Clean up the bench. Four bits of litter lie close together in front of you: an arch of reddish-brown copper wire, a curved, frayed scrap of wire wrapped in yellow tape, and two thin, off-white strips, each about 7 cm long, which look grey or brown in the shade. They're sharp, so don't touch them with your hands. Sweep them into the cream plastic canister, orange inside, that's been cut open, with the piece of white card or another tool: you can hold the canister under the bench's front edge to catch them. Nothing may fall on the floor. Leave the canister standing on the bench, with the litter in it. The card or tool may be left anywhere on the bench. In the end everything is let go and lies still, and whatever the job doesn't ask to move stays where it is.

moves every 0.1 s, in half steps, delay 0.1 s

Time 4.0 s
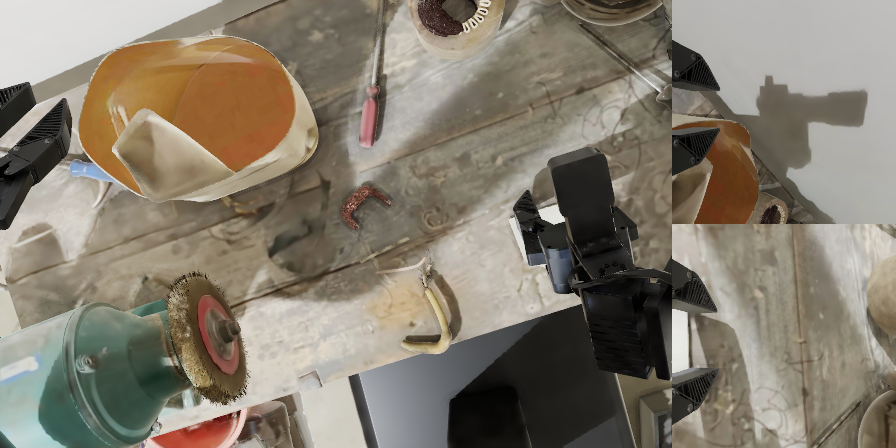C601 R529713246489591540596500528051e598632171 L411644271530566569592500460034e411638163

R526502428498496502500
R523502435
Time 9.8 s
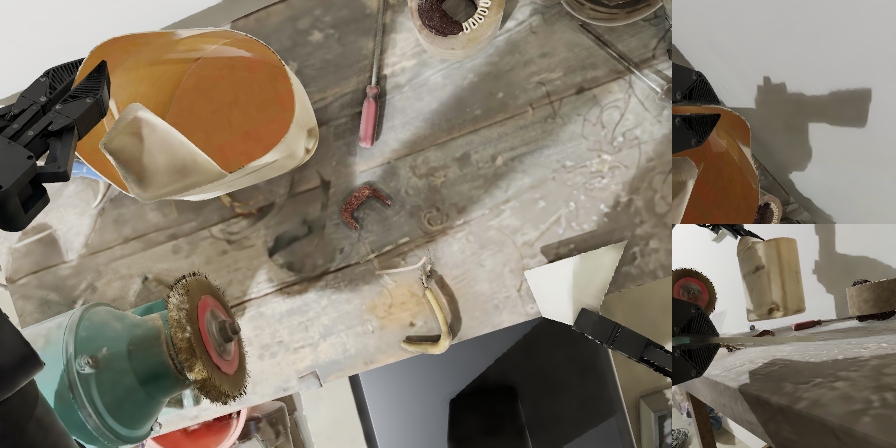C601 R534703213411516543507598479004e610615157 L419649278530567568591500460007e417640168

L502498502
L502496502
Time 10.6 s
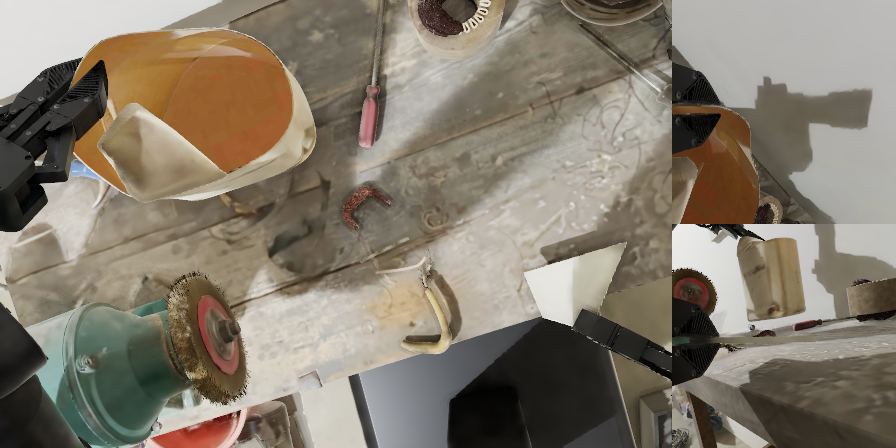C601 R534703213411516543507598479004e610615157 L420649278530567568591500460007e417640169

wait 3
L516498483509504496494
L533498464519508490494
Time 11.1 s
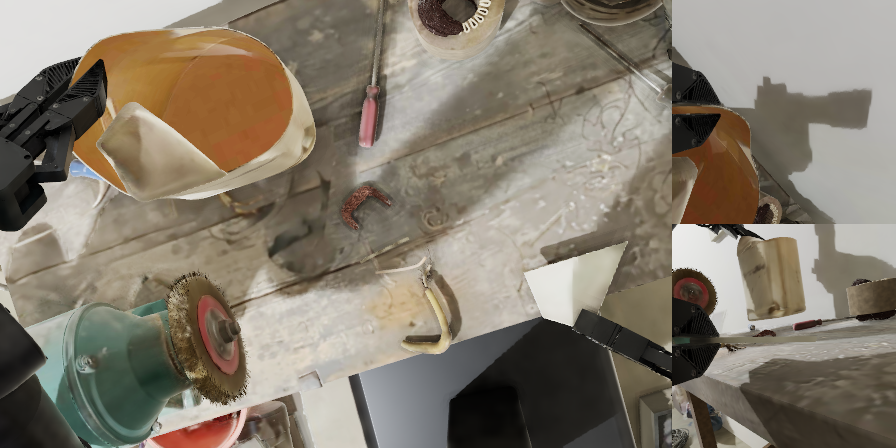C601 R534703213411516543507598479004e610615157 L421647278532564570591501458007e420642166

L552500432525512481494
L563500411526512477494
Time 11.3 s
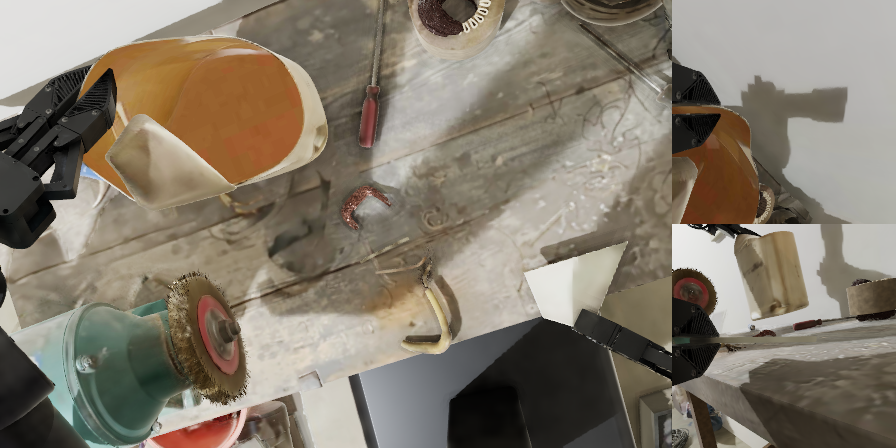C601 R534703213411516543507598479004e610615157 L426646273539555574588501453007e428644158

L566500396520510474494
L567500392516508473494e593480367
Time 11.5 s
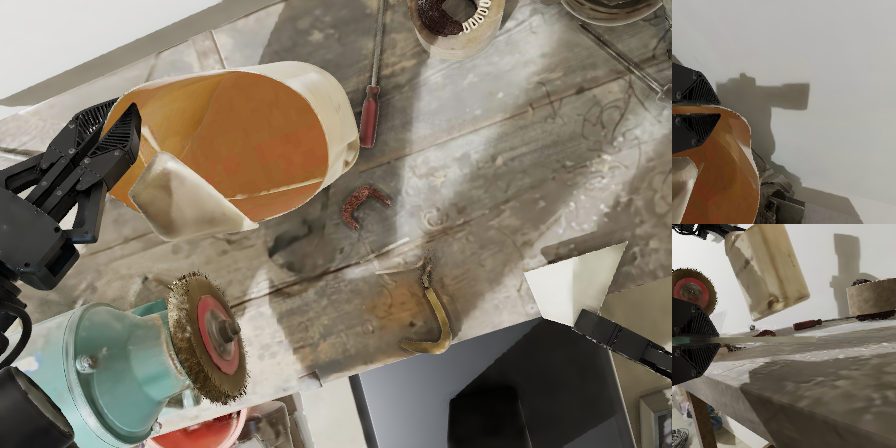C601 R534703213411516543507598479004e610615157 L433644264547545576586497448007e439645147

L565500391508502471494e583462367
L560508384500498473494
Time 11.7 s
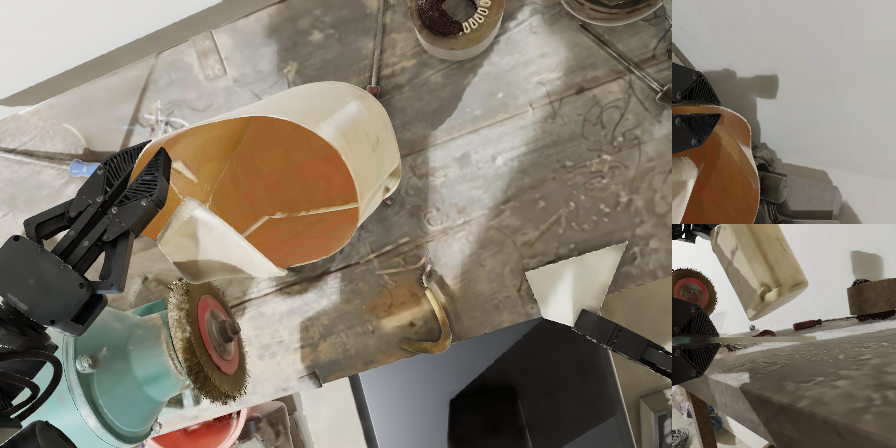C601 R534703213411516543507598479004e610615157 L440643254553536577584492446007e448642135

L562506387495494468494
L559508384489490465494e537386344
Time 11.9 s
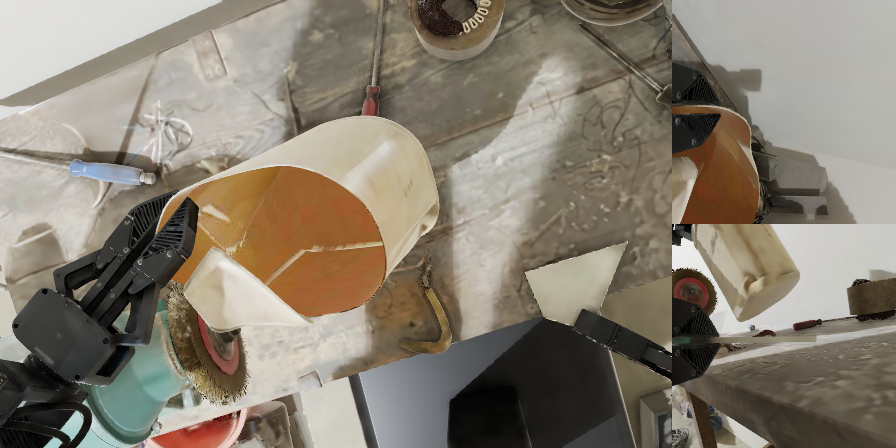C601 R534703213411516543507598479004e610615157 L447642244555529578583483447007e454635121

L557516380482486463494e524356344
L558524376476486462494
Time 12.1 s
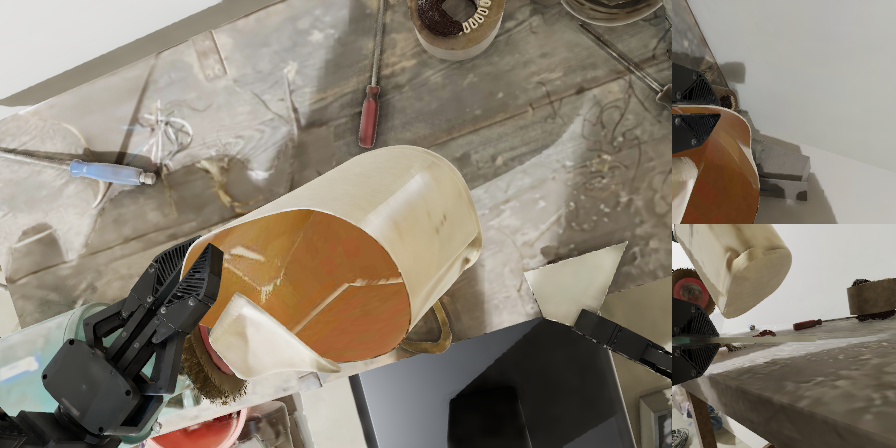C601 R534703213411516543507598479004e610615157 L452641233555524580583471452007e458623107

L554534379472482461494
L547542388470478459494e518328418
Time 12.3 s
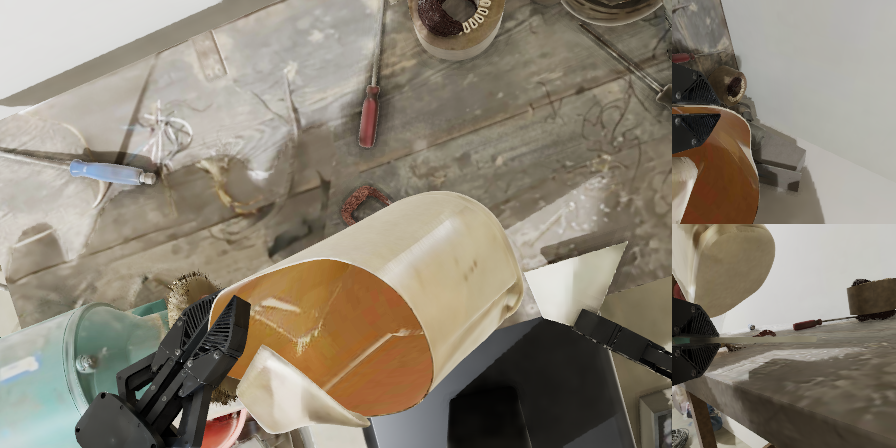C601 R534703213411516543507598479004e610615157 L457643223553523582581457460007e460607096

L540566392468480458494e507362448
L535584397468482458494
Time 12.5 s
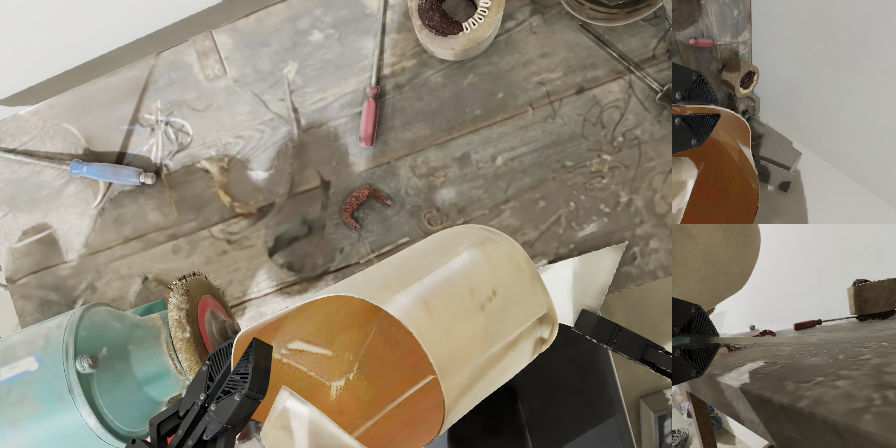C601 R534703213411516543507598479004e610615157 L461648213550523583576442470007e462594091

L517594405474484461494
L503594415480486463494e473486492
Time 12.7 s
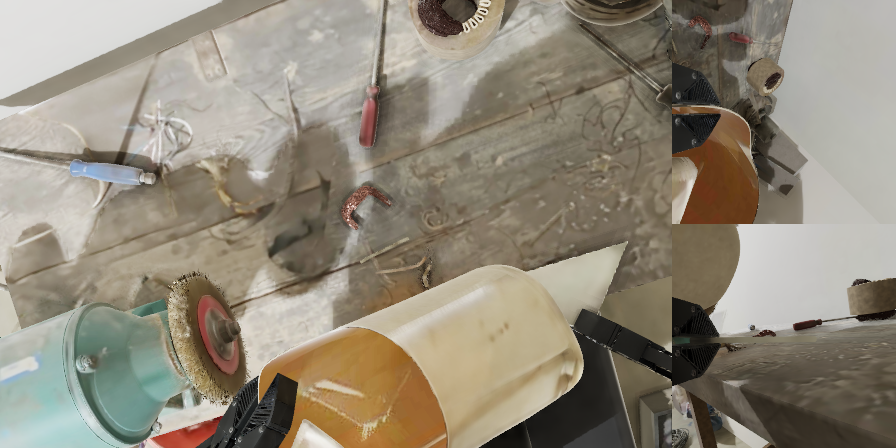C601 R534703213411516543507598479004e610615157 L463657203549524584568430480007e462589089

L483594418482496469494e436508492
L475590417483506474494
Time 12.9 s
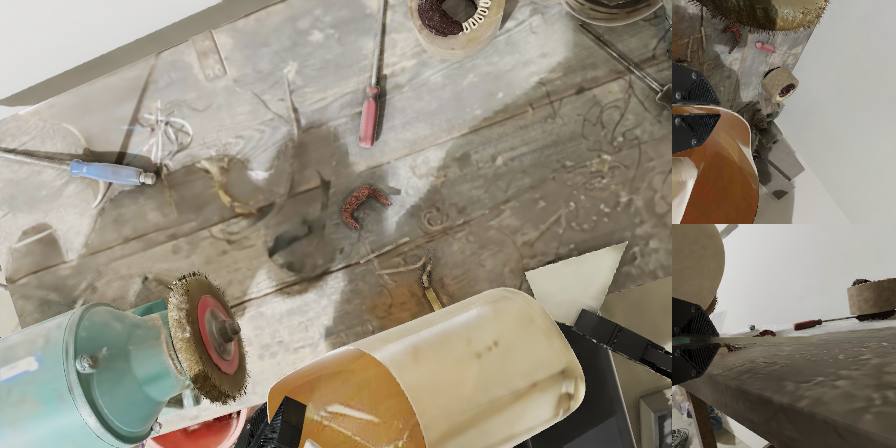C601 R534703213411516543507598479004e610615157 L462667195549524584560421487007e458589089

R481486510489498495496 L465588418488508489494
R463472520477498493496 L462588420490508500494e436520502
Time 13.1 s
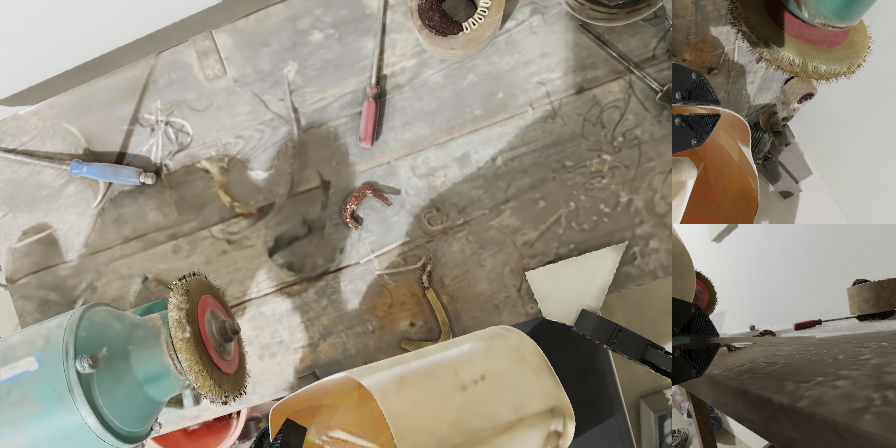C601 R533703214411519542509596475004e611613157 L458675187553524581555417489007e452592089

R438448531467498491496 L473594426493506513494e452520506
R425440535458498487496 L489602430495508523494
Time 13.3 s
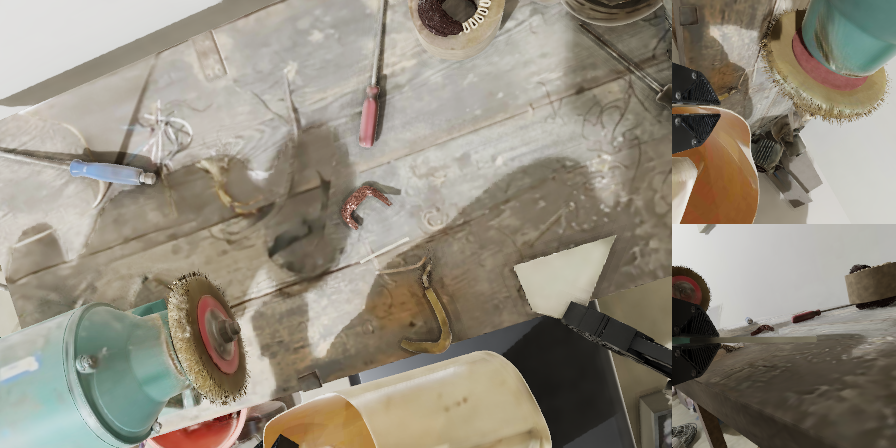C601 R527700217412528539513592463004e613611156 L454685179553529579559420490007e449594089

R416432539458496487496 L509610449495504532494
R415438541460496487496 L518614467498498538494
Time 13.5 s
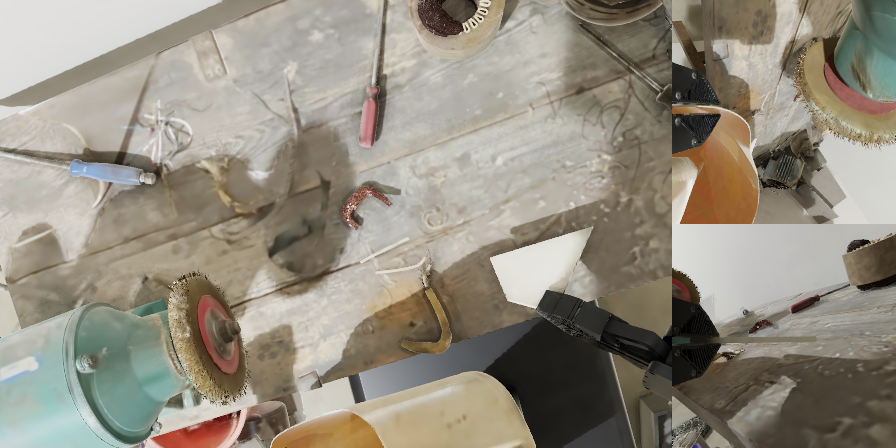C601 R519694221414540533518583447004e614609155 L454696173551537577568428489007e450598091

R407446549462496487496 L534614487498496538494e530550523
R399452558461498489496 L541616499497494540494e523554526
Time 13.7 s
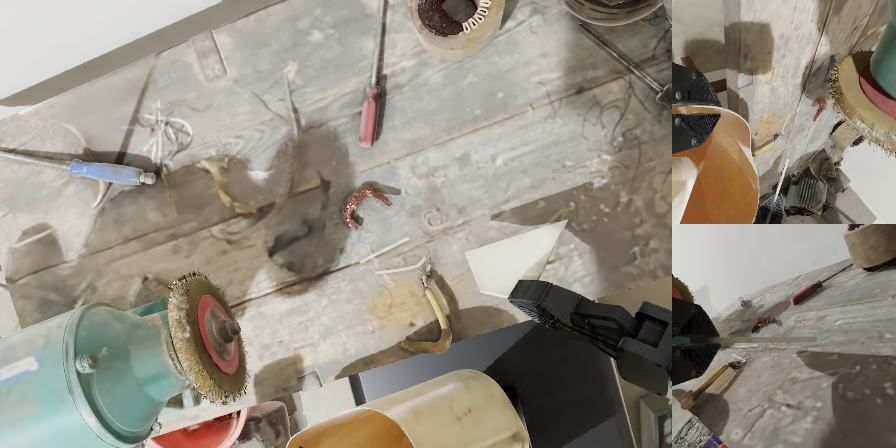C601 R512691224417550525524572435004e612612157 L456708171543546578579439492007e453603093

R387460567463498490496e429600533 L554606514496498538494
R378468571465498490496e399620549 L561602528494494538494
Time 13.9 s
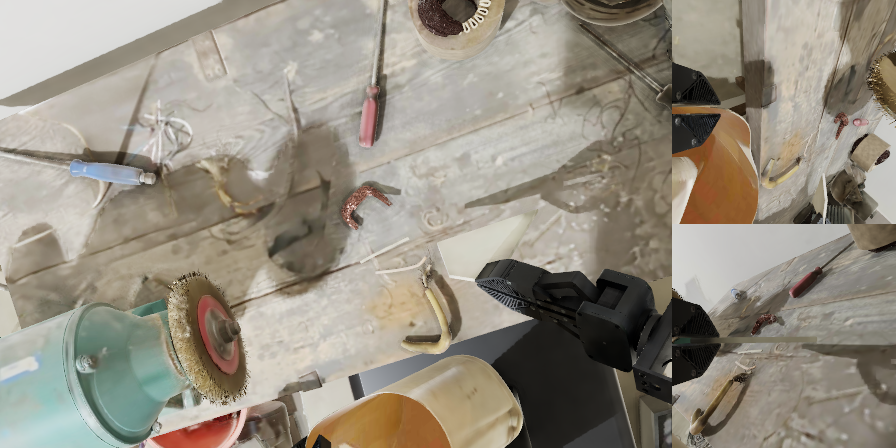C601 R502689229420558515529559424004e606620160 L461720171536554577587452493007e457608096

R371470582467502493496 L556580560499488533494
R369472582467500493496 L551564577502484527494e527556545
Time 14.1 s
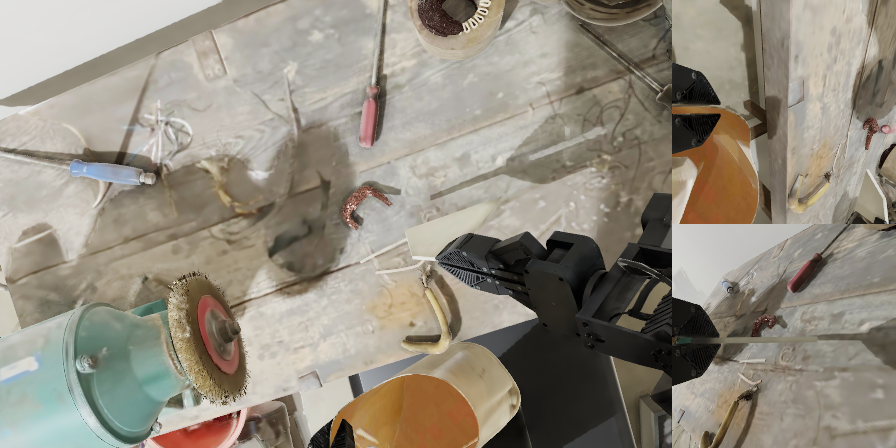C601 R491688236423564508530546417004e595632166 L466729175525559577593464497007e462614100

R379482576471500494496 L535538571504486519494e503544533
R390490572477500495496 L531518554504492511494
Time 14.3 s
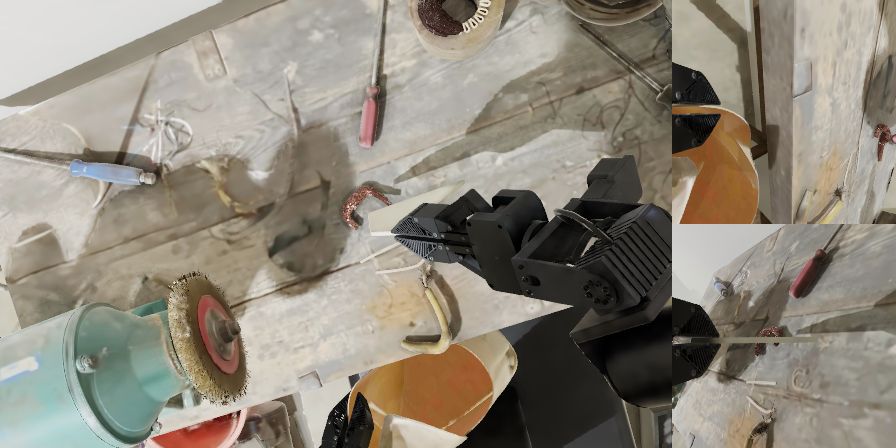C601 R480687243425566500531535412004e583641175 L469734183516560579596472502007e464618104

R421508552488498497496e440528593 L514506528503496505494
R446520539e480510573 L508500512e475508501
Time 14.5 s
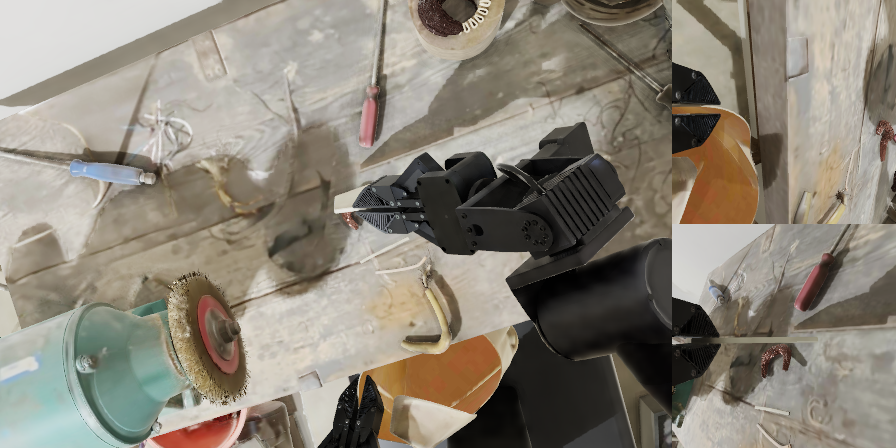C601 R470687248425566496531530410004e575644184 L471735186513560579596474504007e463620105

R482520518 Le470504495
R493506505 L507498497
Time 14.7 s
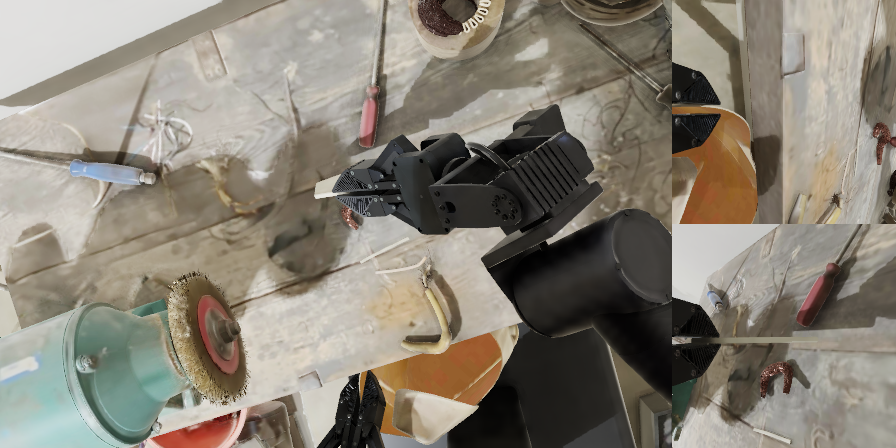C601 R468690250426567496532530410004e574645188 L471735187513559579596474504007e462621105

L505498497
hold
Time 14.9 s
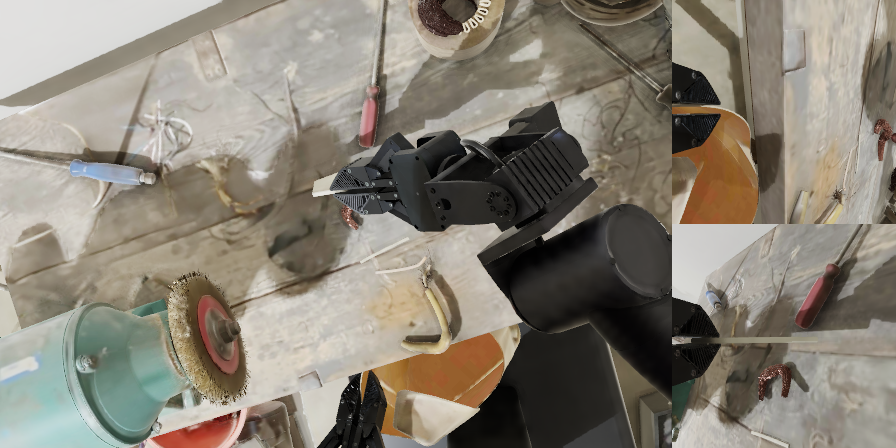C601 R468690250426567496532530410004e574645189 L471734187513559580596474504007e461621105

hold
hold
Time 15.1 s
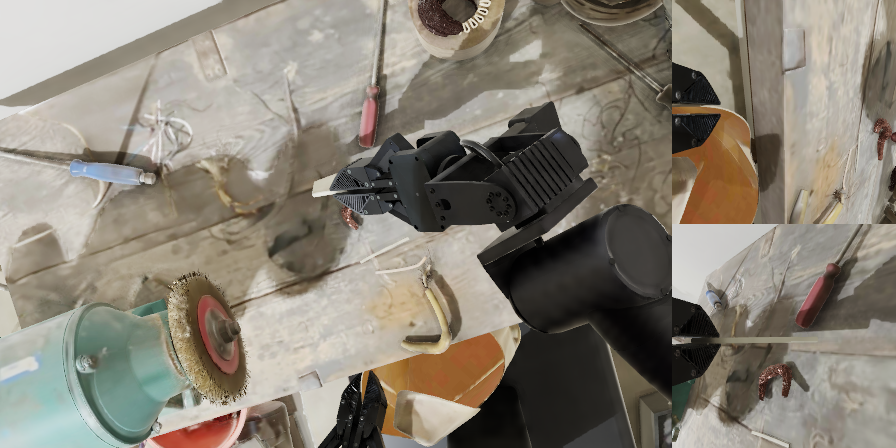C601 R468690250426567496532530410004e574645189 L471734186513559580596474504007e461621105

hold
R502520500500500500505
R502542498
R503544497
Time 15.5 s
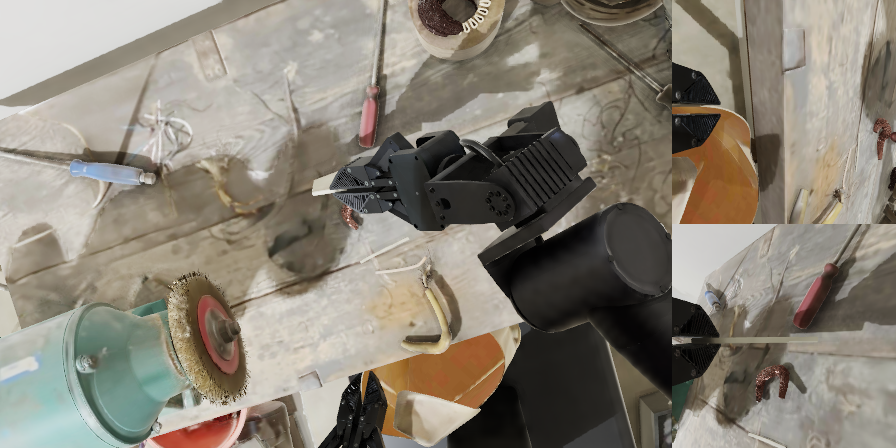C601 R468693251426567496532530410004e574645189 L471734186513559580596474504007e461621105

R501534494e516496518
R506518481e527494508
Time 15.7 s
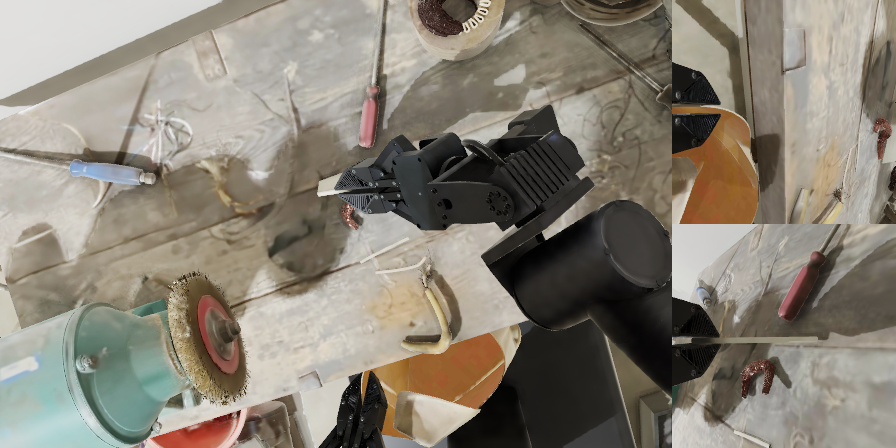C601 R468697250425567496532530410004e576645190 L471734186513559580596474504007e461621105

R516512467
R522508446497500497500
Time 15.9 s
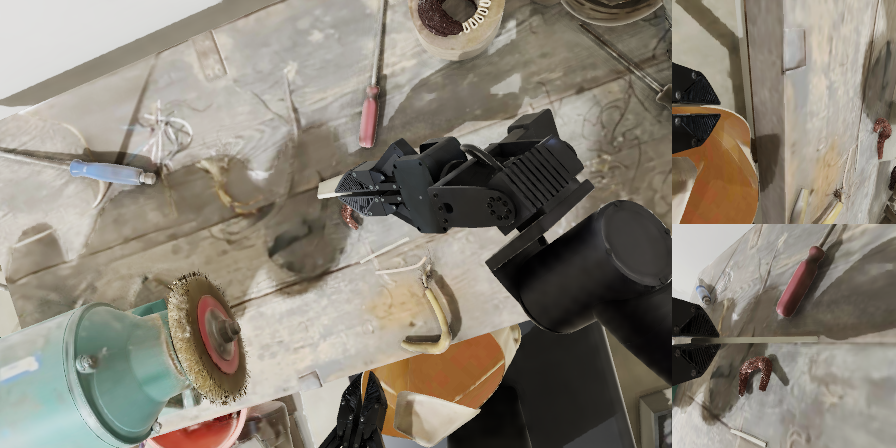C601 R469697248426567497532531410004e578644189 L471734186513559580596474504007e461621105

R524508428
R526508420
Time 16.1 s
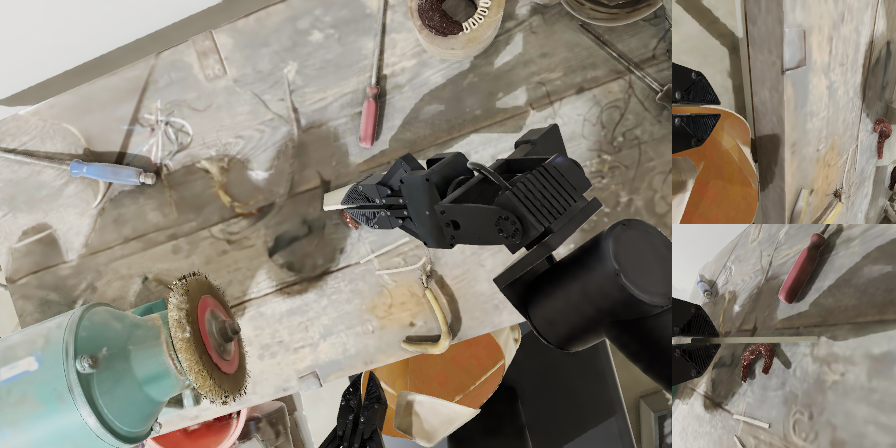C601 R471697243426567497532531410004e581643185 L471734186513559580596474504007e461621105

R528508418
R528508418494498499500
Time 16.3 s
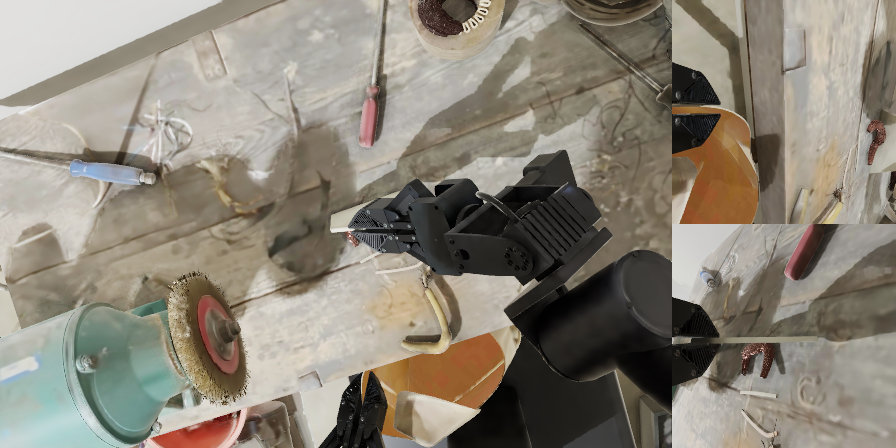C601 R473697236426567497532531410004e584641181 L471734186513559580596474504007e461621105

R528508418494498499500
R527508424495498497500
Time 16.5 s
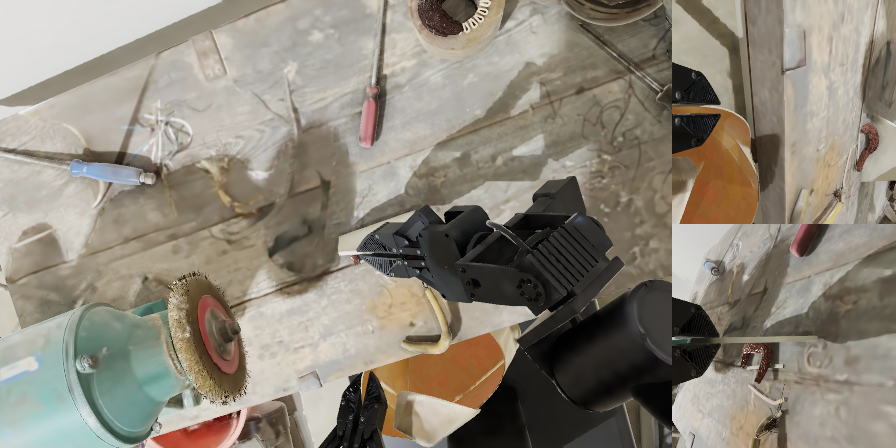C601 R476697230426567496532530410004e588639176 L471734186513559580596474504007e461621105

R526508430493498496500
R523506435493498496500
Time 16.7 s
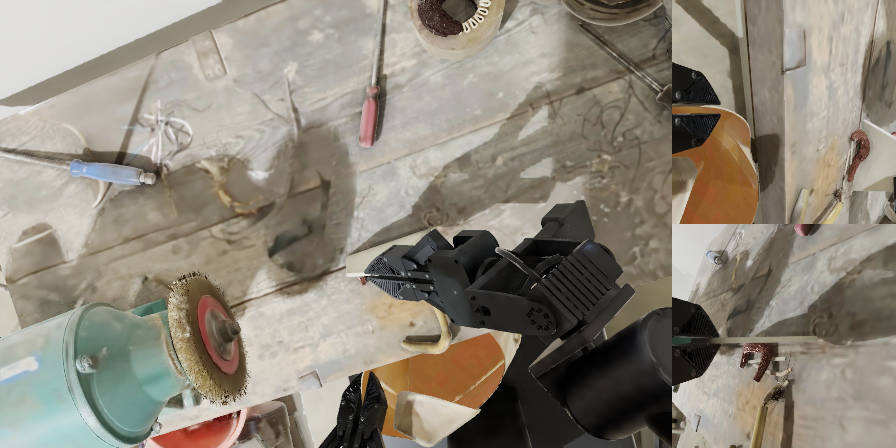C601 R477697225426567495532529410004e590638173 L471734186513559580596474504007e461621105

R524508438493498496500
R523506435493498496500
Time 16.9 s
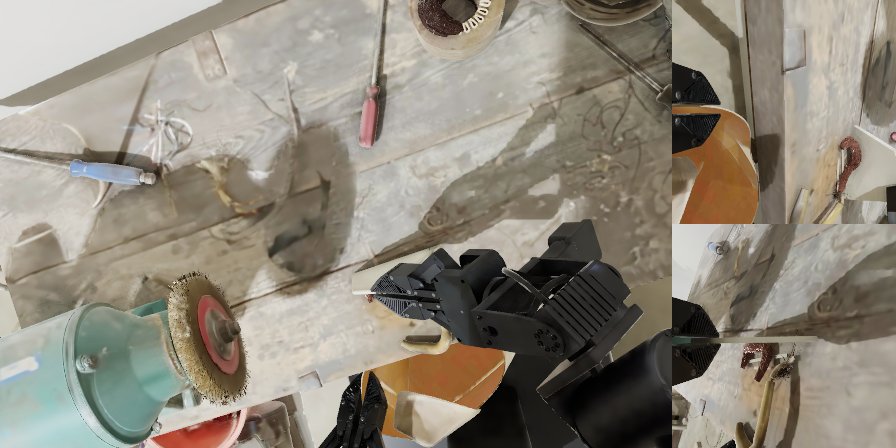C601 R479697219426567494533527410004e592635170 L471734186513559580596474504007e461621105

R524506436493498496500
R523506435493496496500
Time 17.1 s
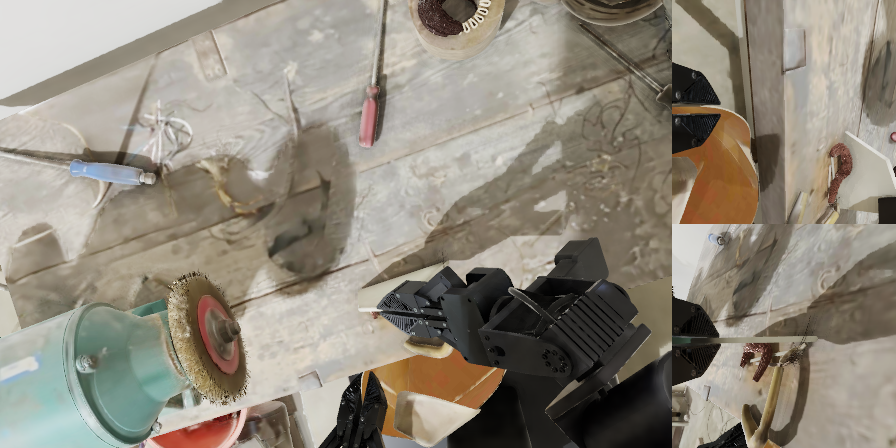C601 R481697214427568492533526409004e595633167 L471734186513559580596474504007e461621105

R524506438495494497500
R524506438495494497500
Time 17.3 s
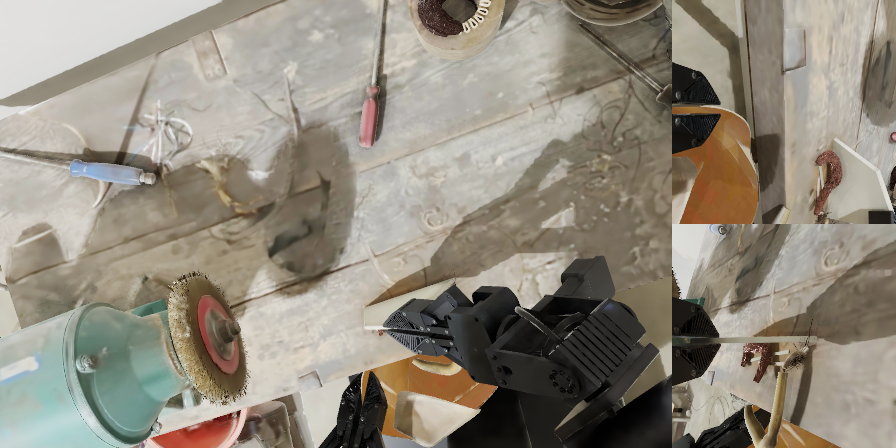C601 R483697209427568491535525410004e597631165 L471734186513559580596474504007e461621105

R524506438495494497500
R522506437493494496500
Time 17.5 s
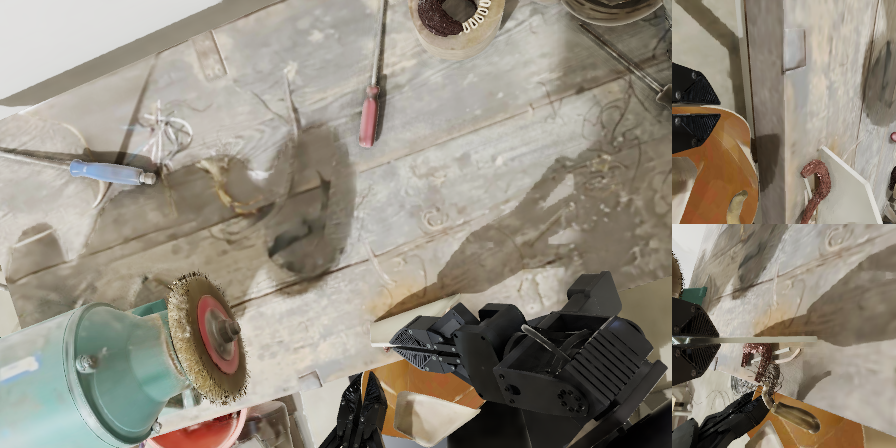C601 R485697204428568489536524410004e599629163 L471734186513559580596474504007e461621105

R522504437493494496500
R521504441494494499500
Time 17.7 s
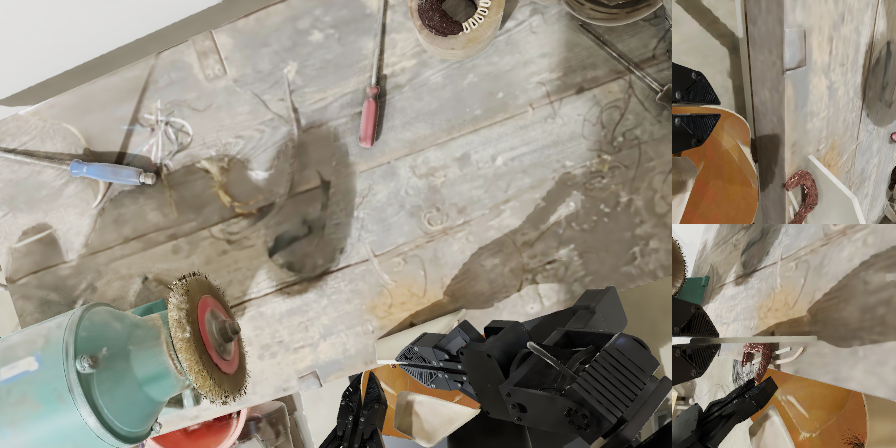C601 R487697199428569487538522410004e601626162 L471734186513559580596474504007e461621105

R523504444494494499500e514474474
R516506465497496497500e505484479
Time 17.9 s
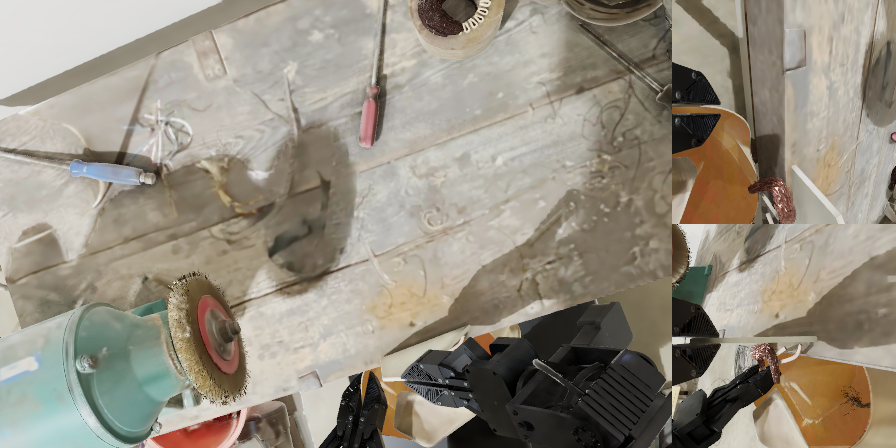C601 R488697194429568485540522411004e603624160 L471734186513559580596474504007e461621105

R508504483
hold
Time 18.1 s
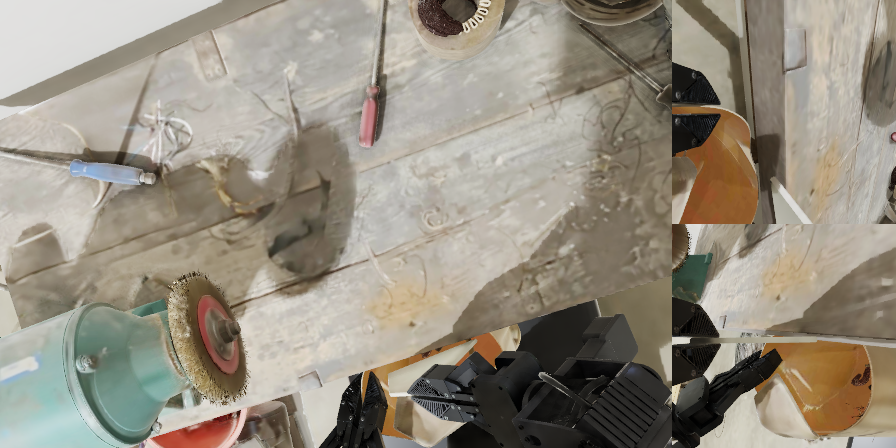C601 R489698192430569484541520411004e603623159 L471735186513559579596474504008e461621105

hold
hold
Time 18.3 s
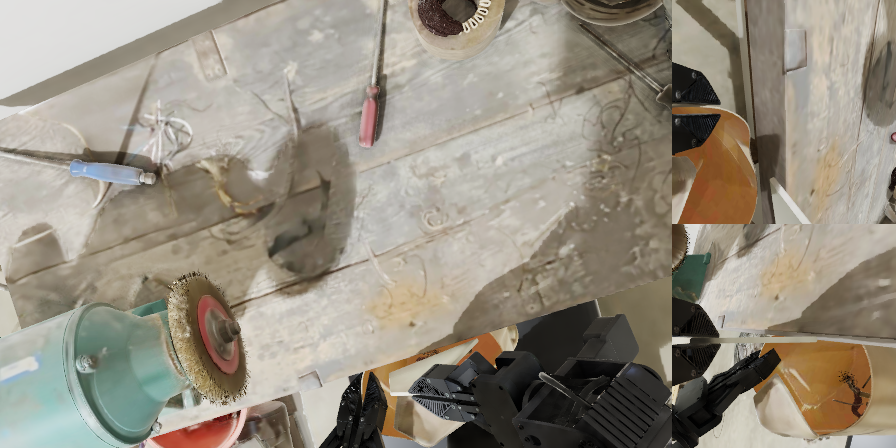C601 R489698192430569484540520411004e603623159 L471735186513559579596474504008e461621105

hold
hold
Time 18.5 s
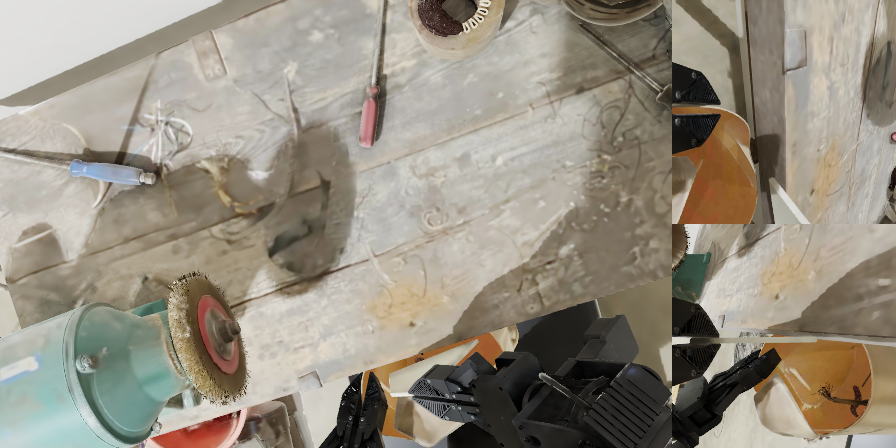C601 R489698192430569484541520411004e603623159 L471735186513559579596474504008e461621105

hold
hold
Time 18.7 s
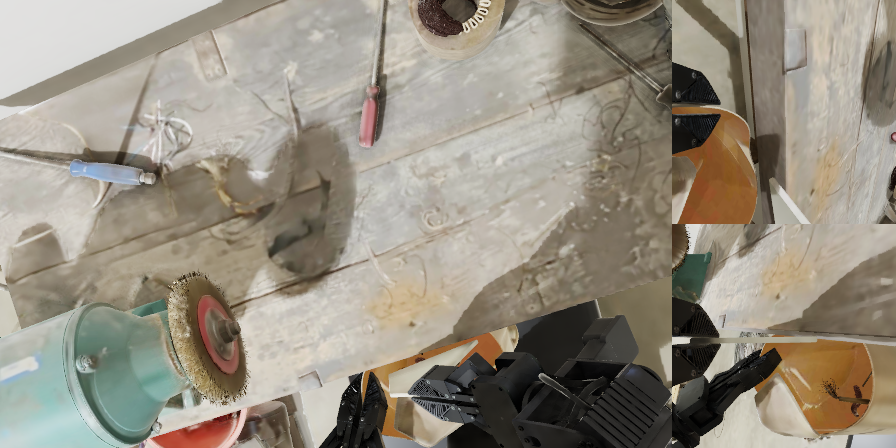C601 R489698192430569484541520411004e603623159 L471735186513559579596474504008e461621105

hold
hold
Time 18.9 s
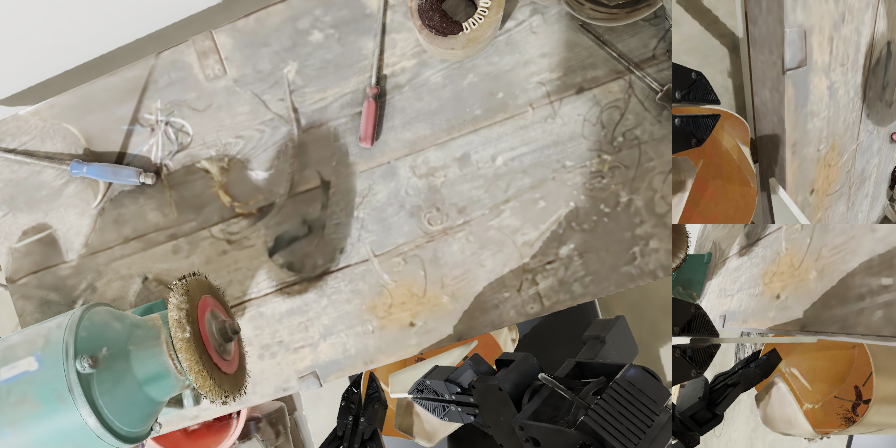C601 R489698192430569484541520411004e603623159 L471734186513559579596474504008e461621105

hold
hold
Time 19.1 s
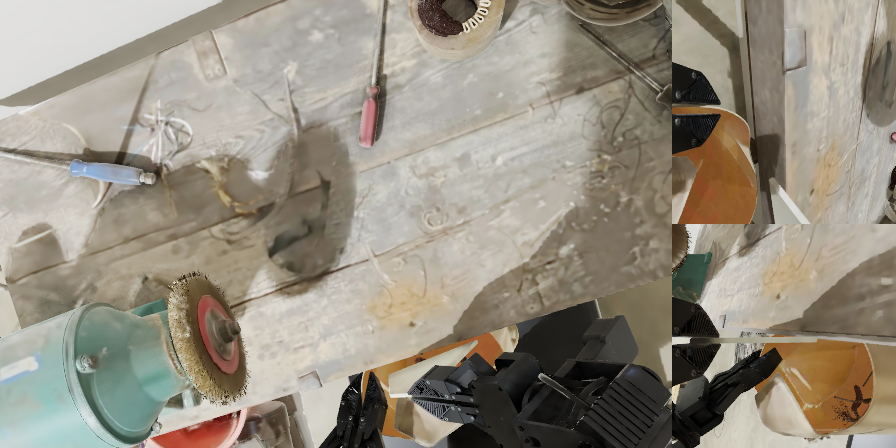C601 R489698192430569484541520411004e603623159 L471734186513559579596474504008e461621105

hold
R505490505504504501500
R508478510508506502500
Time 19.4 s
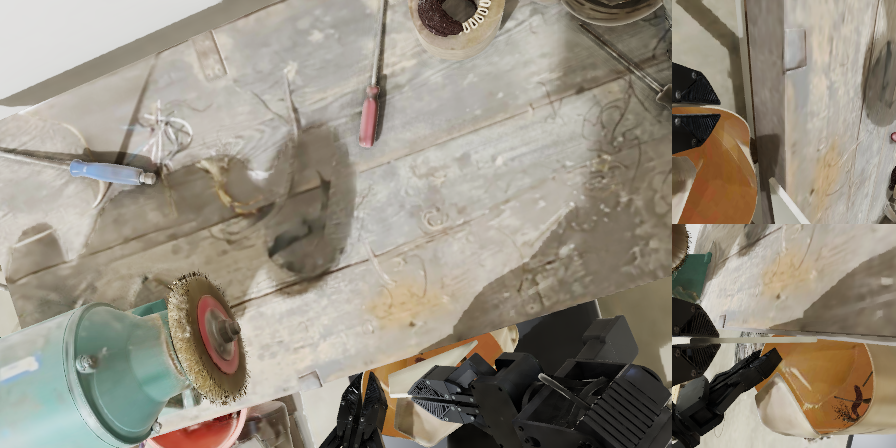C601 R489697193429569485540521411004e604622158 L471734186513559579596474504008e461621105

R519484516523514507500 Le468504497
R526492522536524512500 Le458506497
